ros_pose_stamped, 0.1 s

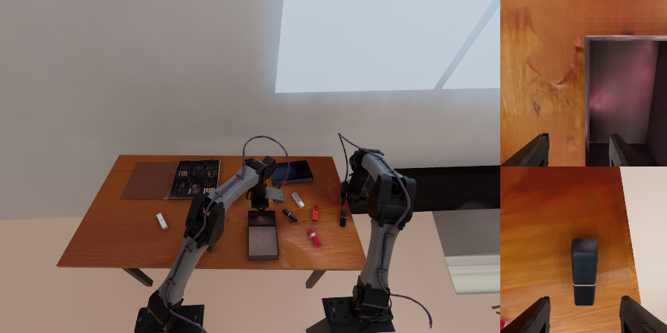R 370 -387 68, -26 10 -96, -35 -94 0, 41. L 375 -15 83, 0 -14 -99, -100 4 0, 36. Camera -116 54 884, 66 -3 -75, -5 -100 0
right_pose: {position: {x: 0.3703, y: -0.3874, z: 0.0680}, orientation: {x: -0.974, y: 0.177, z: 0.138, w: 0.025}}
right_gripper: {position: 0.0409}
left_pose: {position: {x: 0.3755, y: -0.0153, z: 0.0835}, orientation: {x: 0.691, y: -0.719, z: 0.048, w: 0.049}}
left_gripper: {position: 0.0355}

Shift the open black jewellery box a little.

right_pose: {position: {x: 0.3701, y: -0.3874, z: 0.0681}, orientation: {x: -0.974, y: 0.177, z: 0.139, w: 0.025}}
right_gripper: {position: 0.0398}
left_pose: {position: {x: 0.3738, y: -0.0154, z: 0.0828}, orientation: {x: 0.691, y: -0.719, z: 0.047, w: 0.054}}
left_gripper: {position: 0.0341}
